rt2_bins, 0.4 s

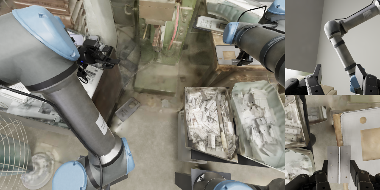R 626 -418 59, -1 -1 -100, 100 -7 -1, 37. L 415 169 317, -29 -88 38, -12 -36 -93, 57. Camera 72 -2 761, 41 10 -91, 11 -99 -6

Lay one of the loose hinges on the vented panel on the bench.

0 179 104 128 131 126 149 254 128 128 128 128 128 128 91
